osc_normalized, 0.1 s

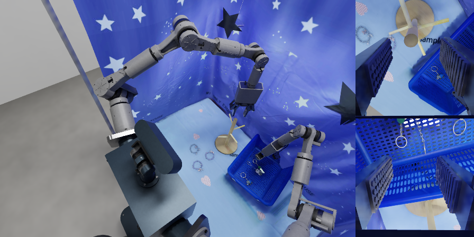R 533 -89 155, 1 17 -99, -100 5 0, 43. L 503 106 331, 0 0 -100, 79 -62 0, 47. Camera -81 -212 1117, 32 48 -82, 83 -56 0

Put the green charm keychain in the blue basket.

done
